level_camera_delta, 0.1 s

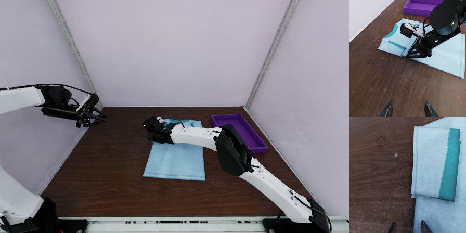R -117 546 499, -30 68 67, 94 34 9, 28. L -324 368 437, 82 50 27, 32 -1 -95, 36. Camera 575, 0 63 78, 100 0 0

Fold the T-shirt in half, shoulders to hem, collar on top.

R505515499499500499472 L500500500500500500499
